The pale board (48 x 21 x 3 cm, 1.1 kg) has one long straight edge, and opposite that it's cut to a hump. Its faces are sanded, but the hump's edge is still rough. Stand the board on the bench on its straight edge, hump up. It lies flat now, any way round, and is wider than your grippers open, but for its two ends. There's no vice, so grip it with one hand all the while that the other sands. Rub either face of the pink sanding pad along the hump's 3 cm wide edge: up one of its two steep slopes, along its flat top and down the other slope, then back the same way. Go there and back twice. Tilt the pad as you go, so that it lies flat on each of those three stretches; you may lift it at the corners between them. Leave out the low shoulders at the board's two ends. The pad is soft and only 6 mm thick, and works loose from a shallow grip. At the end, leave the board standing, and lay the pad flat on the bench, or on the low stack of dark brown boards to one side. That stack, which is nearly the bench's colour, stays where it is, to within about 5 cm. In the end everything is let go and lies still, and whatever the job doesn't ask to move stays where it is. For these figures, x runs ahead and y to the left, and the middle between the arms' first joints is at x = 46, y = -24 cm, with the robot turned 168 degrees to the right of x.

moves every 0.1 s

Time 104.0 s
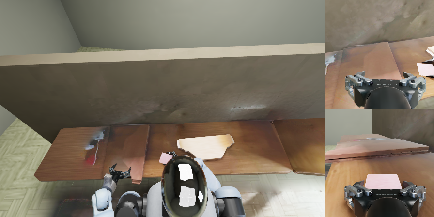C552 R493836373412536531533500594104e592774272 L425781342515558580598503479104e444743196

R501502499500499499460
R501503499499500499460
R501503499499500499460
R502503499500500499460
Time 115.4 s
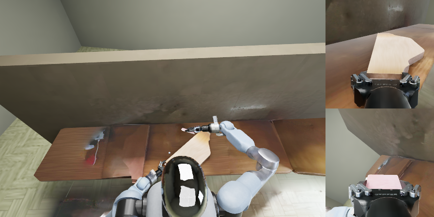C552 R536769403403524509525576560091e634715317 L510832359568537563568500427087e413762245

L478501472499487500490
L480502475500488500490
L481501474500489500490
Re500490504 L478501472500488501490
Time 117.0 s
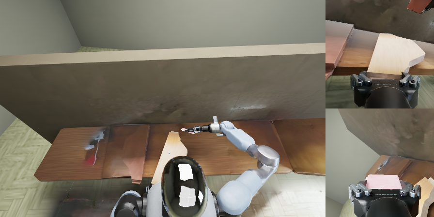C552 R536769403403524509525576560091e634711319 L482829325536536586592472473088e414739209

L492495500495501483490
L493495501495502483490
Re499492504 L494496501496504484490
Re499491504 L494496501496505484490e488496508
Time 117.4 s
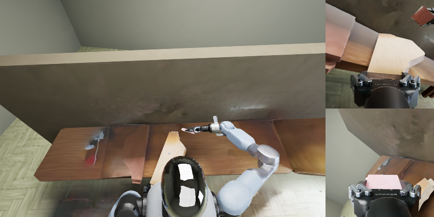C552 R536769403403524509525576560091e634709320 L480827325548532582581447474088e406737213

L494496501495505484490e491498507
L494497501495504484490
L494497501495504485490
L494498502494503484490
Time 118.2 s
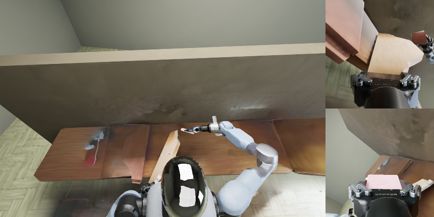C552 R534771403403524509524576561091e632710322 L475824326565518574544412483088e402739220

R491525504e488509511 L494500503494501483490
R489528505 L494501502494500484490
R491526505 L495501502495500486490e507511504
R493520504 L497501502496500490490
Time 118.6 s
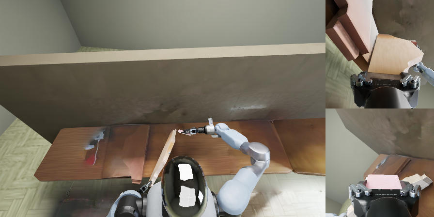C552 R530781405403524509524576560091e627714326 L473823327568510572524403491088e403742222

R495517504 L497502501497500491490
R496514504 L497502501497500492490
R497513502 L498502501497500493490
R498510502 L498502501497501494490
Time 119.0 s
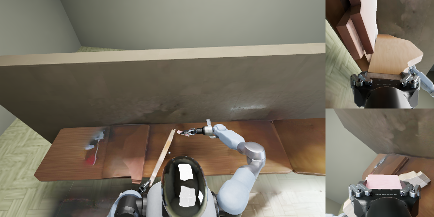C552 R528786406403524509524576560091e624717328 L472823327569505572513401495088e405745224

R498509502 L498502501498501495490
R499506501 L499502501499500497490
R499506501 L498502501498500495490
R499506501 L497502501497500492490
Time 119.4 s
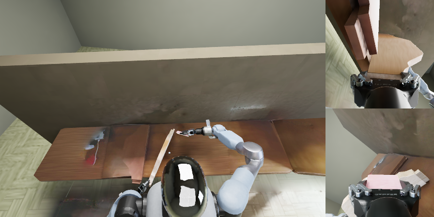C552 R527788407403524509524576560091e622718329 L471823328570502572505400498088e405746225

R498506501 L497502501497500492490
R498507501 L497502501497500492490
R499505500 L498502501498500495490
R500503499 L500502501
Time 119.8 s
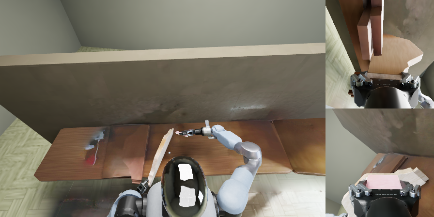C552 R526789407403524509524576560091e620720330 L470823328570498572496400501088e406748227

R501501500
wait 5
R487504504501501501490
R473509508
R474508504
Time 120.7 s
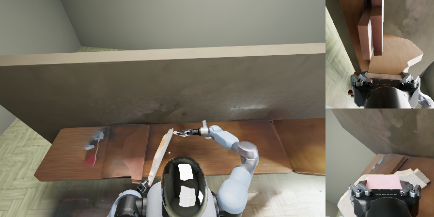C552 R519792408403523510524576561091e617722332 L470823328570498572496400501088e406748227

R475507506
R474510511
R474507506
R477506507e483514503
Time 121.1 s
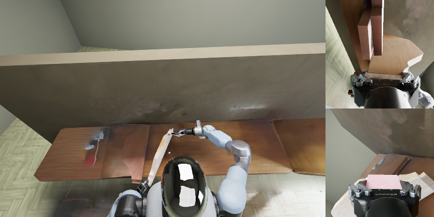C552 R510795412403523510524576561091e609726336 L470823328570498572496400501088e406748227

R479508509e482515503
R476506507
R486505504
R491504504
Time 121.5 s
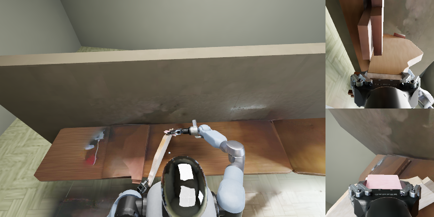C552 R502797414403523510524576561091e604729337 L470823328570498572496400501088e406748227

R490504502
R487502500
R491501500
R495503499
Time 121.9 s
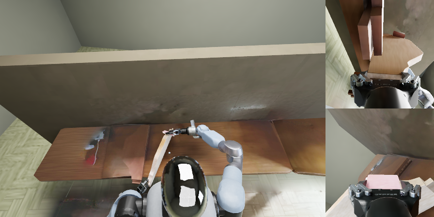C552 R499799414403523510524576561091e601731338 L470823328570498572496400501088e406748227

R496504498
R496504496
R497502497
R497502497
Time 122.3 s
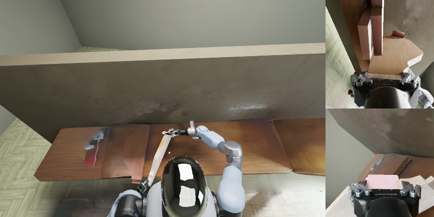C552 R498800413403523510524576561091e601731338 L470823328570498572496400501088e406748227

R497502497
R498503496
R498502496
R498502496
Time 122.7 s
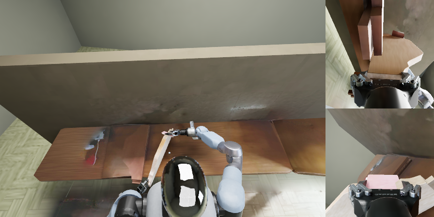C552 R497800413403523511525575561091e602731337 L470823328570498572496400501088e406748227

R498502496
R498502496
R499502497
R499502497
R499502497
R499502497
R496496491
R494489485
R491481478
R488477475
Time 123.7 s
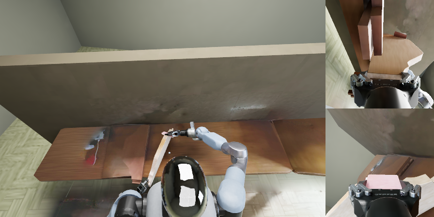C552 R497796409404524513526575560091e608729335 L470823328570498572496400501088e406748227

R487475474
R487475475
R487475474e517497489
R488475475e517499488
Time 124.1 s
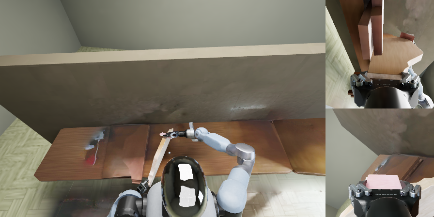C552 R493787402404524512526575561091e615726331 L470823328570498572496400501088e406748227

R491486482507499499490
R494496489514499496490
R496501492516499494490
R497502493516499493490
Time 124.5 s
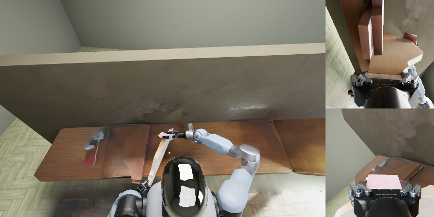C552 R492784400405527517530562572091e620725328 L470823328570498572496400501088e406748227

R497502493516499493490
R498502493517499493490
R498502494517499493490
R498503494516499493490e505501494
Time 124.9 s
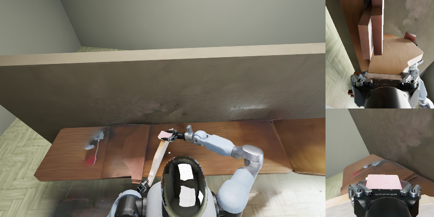C552 R492784400409532526537535586091e623722327 L470823328570498572496400501088e406748227

R499503494516499493490e505503494
R499503495515499494490
R500502495516499493490
R500501496516500493490
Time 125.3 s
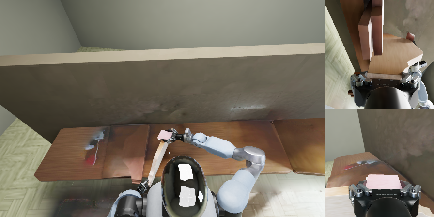C552 R492783400412534534539508592091e624722325 L470823328570498572496400501088e406748227

R500502495508500496490
R500503496
R502503499
R502503500
R502503500
R502503500
R502503500
R502503500
R497503489500498499490
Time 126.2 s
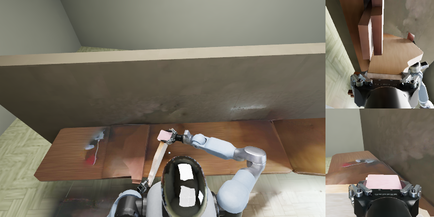C552 R491783399413534535538503592091e625721325 L470823328570498572496400501088e406748227

R492503478500496499490
R488503470500494500490
R487503469499494500490
R488503469499495500490
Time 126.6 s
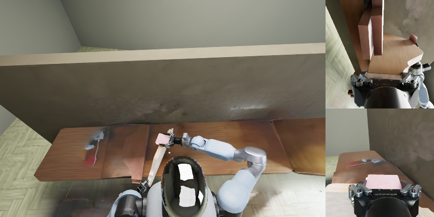C552 R487783390411534530532503595091e625721324 L470823328570498572496400501088e406748227

R488503468499495500490e501509494
R488504468499494500490e500510494
R488504469499494500490
R488503469499495500490
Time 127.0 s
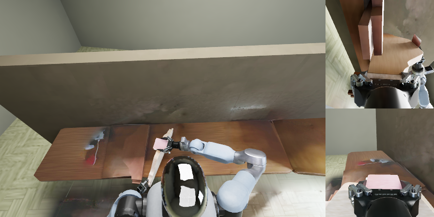C552 R482783379409534523526502597091e625724323 L470824328570498572496400502088e406748227

R487503467499495500490
R486503467499494500490
R487503469499494500490
R487503469499495500490e498511496
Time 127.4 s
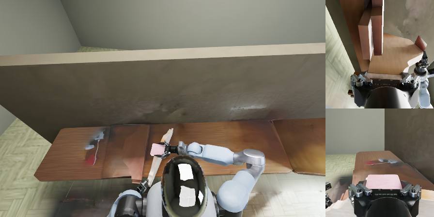C552 R477783368407534517519502598091e625725323 L470824328569498572496400502088e406748227

R488503469499495500490e498513495
R487503468501494499490
R488504470503494498490
R492506481510497496490
